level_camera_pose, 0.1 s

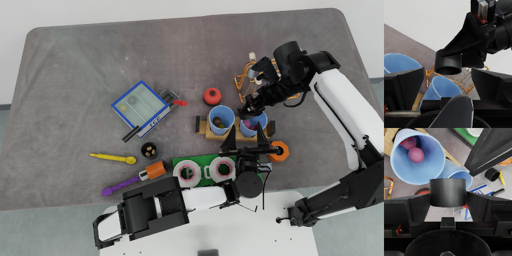R 157 626 293, -53 84 -2, -67 -44 -60, 54. L 151 630 234, 8 -1 100, 83 -55 -7, 72. Camera 796, -1 94 35, 100 1 0
R539657323447584498433456440054 L538657308508499600583445493072

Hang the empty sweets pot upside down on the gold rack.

R539657323447584498433456440038 L531652307507505600568427499072
